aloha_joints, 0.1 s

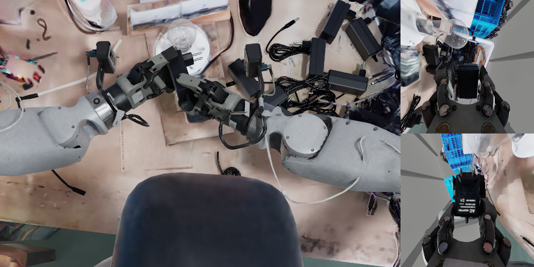R joints 2 -54 -38 -102 85 -28 -2, 413 58 196, 39 90 -18, -22 -10 -97, 53. L joints 7 -43 37 -98 -86 -45 3, 461 83 181, 67 -74 -8, 24 10 97, 53. Camera 142 0 1280, 17 2 -99, 10 -100 0
[0.126, -0.753, 0.651, -1.705, -1.503, -0.786, 0.044, 0.44, 0.040, -0.946, -0.657, -1.777, 1.485, -0.486, -0.029, 0.44]

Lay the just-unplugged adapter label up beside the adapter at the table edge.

[0.127, -0.753, 0.652, -1.705, -1.502, -0.786, 0.044, 0.14, 0.039, -0.947, -0.657, -1.777, 1.485, -0.487, -0.030, 0.10]
